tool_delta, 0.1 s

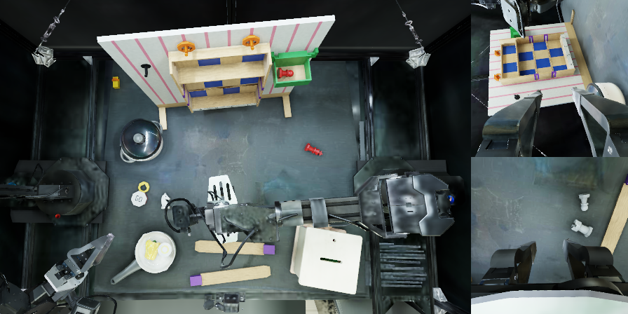R -14 721 -43, -1 100 7, 13 7 -99, 35. L -287 655 -121, 77 14 62, -12 99 -7, 30. Camera 855, 1 99 11, 100 -1 0

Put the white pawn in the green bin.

R491515517497505493501 L500500500500500500499
